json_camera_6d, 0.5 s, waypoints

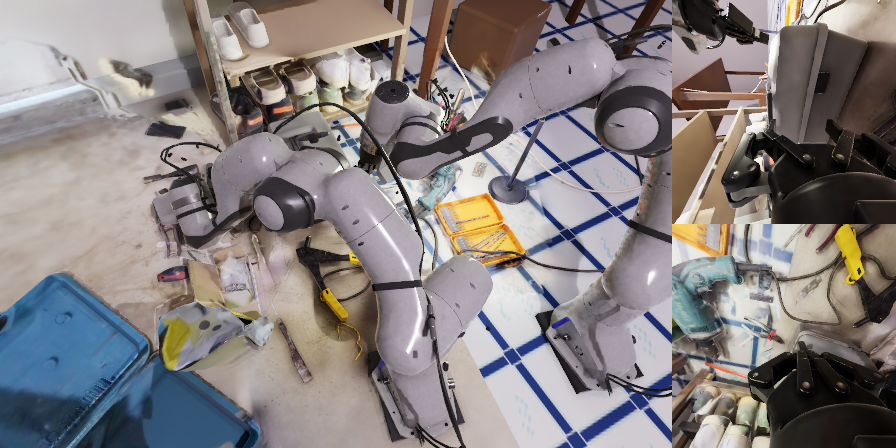R 82 -132 1188, -11 42 90, -77 54 -34, 0. L -180 -141 1251, 81 -33 48, -17 66 73, 89. Camera 1056, 0 -58 -81
{"right": {"position": [0.082, -0.132, 1.188], "rotation": [0.627, 0.733, -0.264, -0.771, 0.537, -0.342], "gripper": 0.000}, "left": {"position": [-0.180, -0.141, 1.251], "rotation": [0.555, 0.680, -0.480, -0.169, 0.657, 0.735], "gripper": 0.089}}

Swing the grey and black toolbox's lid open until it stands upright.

{"right": {"position": [-0.005, -0.029, 1.157], "rotation": [0.462, 0.861, 0.213, -0.783, 0.508, -0.358], "gripper": 0.000}, "left": {"position": [-0.181, -0.147, 1.247], "rotation": [0.555, 0.675, -0.486, -0.143, 0.653, 0.744], "gripper": 0.088}}
